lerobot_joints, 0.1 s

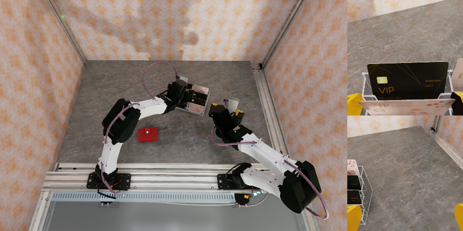R joints 34 59 35 -15 46 30, 298 -246 174, 85 -30 -44, -32 -95 2, 93. L joints -39 120 83 5 -20 -12, 467 -43 108, 81 -28 -52, -33 -94 -1, 84. Camera -165 1 938, 49 0 -87, 1 -100 0
{"right_j1.pos": 34.2, "right_j2.pos": 59.5, "right_j3.pos": 35.0, "right_j4.pos": -14.8, "right_j5.pos": 46.4, "right_j6.pos": 29.9, "right_grip.pos": 100, "left_j1.pos": -38.6, "left_j2.pos": 120.4, "left_j3.pos": 83.2, "left_j4.pos": 4.9, "left_j5.pos": -19.8, "left_j6.pos": -12.1, "left_grip.pos": 91}

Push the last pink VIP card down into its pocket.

{"right_j1.pos": 34.2, "right_j2.pos": 59.5, "right_j3.pos": 35.0, "right_j4.pos": -14.8, "right_j5.pos": 46.4, "right_j6.pos": 29.9, "right_grip.pos": 100, "left_j1.pos": -38.8, "left_j2.pos": 121.0, "left_j3.pos": 82.3, "left_j4.pos": 7.1, "left_j5.pos": -20.2, "left_j6.pos": -12.0, "left_grip.pos": 88}
